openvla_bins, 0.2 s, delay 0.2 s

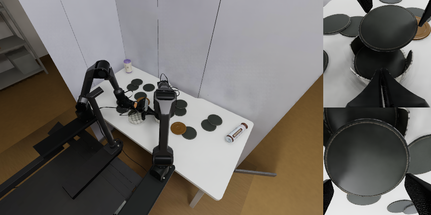R 58 39 1059, 22 76 61, 53 -62 58, 98. L -54 39 1100, 87 35 36, -2 74 -67, 0. Camera 890, 0 -67 -74

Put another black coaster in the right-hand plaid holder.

128 128 128 128 128 128 205 128 128 128 128 128 128 0
